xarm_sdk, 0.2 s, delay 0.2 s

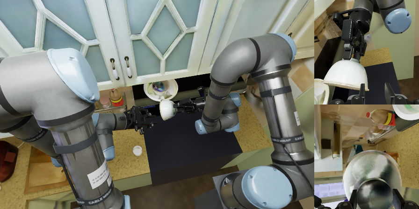R 469 -181 725, 25 89 -39, -5 -39 -92, 54. L 395 -40 781, 14 -85 -51, -97 0 -26, 32. Camera -2 26 1561, 52 -11 -85, -20 -98 0
right.set_servo_cartesian([469.4, -181.3, 724.6, -112.9, -3.3, -14.5])
right.set_gripper_position(527)
left.set_servo_cartesian([394.9, -40.0, 780.5, -153.1, -54.9, -112.3])
left.set_gripper_position(314)

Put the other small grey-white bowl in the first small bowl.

right.set_servo_cartesian([441.7, -184.7, 777.1, -108.3, 0.3, -14.9])
right.set_gripper_position(140)
left.set_servo_cartesian([394.7, -40.0, 780.6, -153.2, -54.9, -112.3])
left.set_gripper_position(308)
